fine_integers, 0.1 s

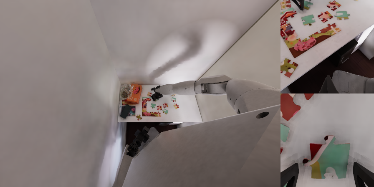R 388 -382 17, 0 1 -100, -19 -98 -1, 69. L 201 -66 181, 20 -75 -63, -97 -25 -1, 0. Base. Head -38 65. Camera 183 7 983, 34 -27 -90, -62 -79 0
38799,-38216,1726,-31205,2924,4,6859,20050,-6636,18141,19251,-14981,9276,0,0,0,0,-6680,11312

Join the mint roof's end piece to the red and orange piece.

38849,-38111,1261,-31203,2911,37,6926,20056,-6645,18167,19242,-14992,9294,0,0,0,3,-6679,11299
